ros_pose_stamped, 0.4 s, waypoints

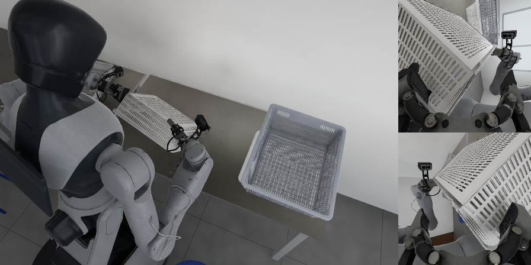R 333 -124 247, 42 83 -37, 10 -45 -89, 121. L 353 171 251, 38 -85 -37, -13 -44 89, 121. Camera -165 -615 1215, 46 34 -82, 59 -81 0
right_pose: {position: {x: 0.3329, y: -0.1244, z: 0.2468}, orientation: {x: -0.825, y: 0.072, z: -0.207, w: 0.521}}
right_gripper: {position: 0.1206}
left_pose: {position: {x: 0.3528, y: 0.1712, z: 0.2514}, orientation: {x: 0.825, y: 0.049, z: 0.201, w: 0.526}}
left_gripper: {position: 0.1206}

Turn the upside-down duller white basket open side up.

right_pose: {position: {x: 0.3391, y: -0.1178, z: 0.3117}, orientation: {x: -0.800, y: 0.084, z: -0.151, w: 0.574}}
left_pose: {position: {x: 0.3396, y: 0.1822, z: 0.3121}, orientation: {x: 0.800, y: 0.085, z: 0.155, w: 0.574}}
